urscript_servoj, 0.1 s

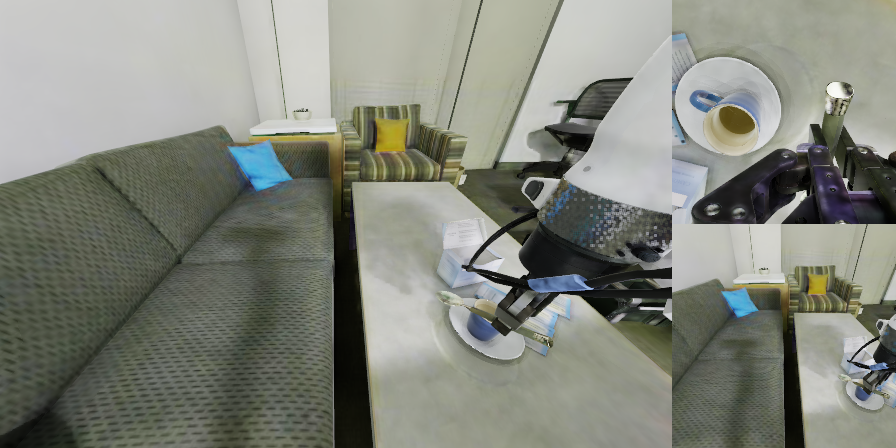R joints 13 57 3 -116 -21 177 14, 504 180 159, 6 4 -100, -35 94 2, 13. Camera 367 457 457, 83 -14 -54, -18 -98 -2
servoj([0.2245, 0.9936, 0.0489, -2.0273, -0.3674, 3.0873, 0.2456])
rq_move(218)

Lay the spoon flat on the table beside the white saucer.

servoj([0.3668, 1.1389, -0.0582, -1.9678, -0.3579, 3.3003, 0.3084])
rq_move(255)
